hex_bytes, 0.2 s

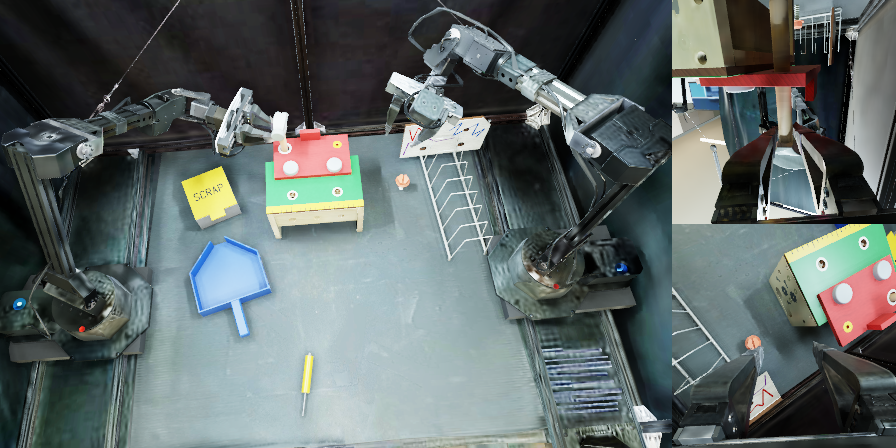R 120 767 554, -40 86 -33, -89 -27 36, 50. L -135 788 581, 95 18 -25, 26 0 97, 15. Camera 983, -1 91 42, 100 2 0

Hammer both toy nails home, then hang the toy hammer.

80080080080080080028883F80880B800800800FFF
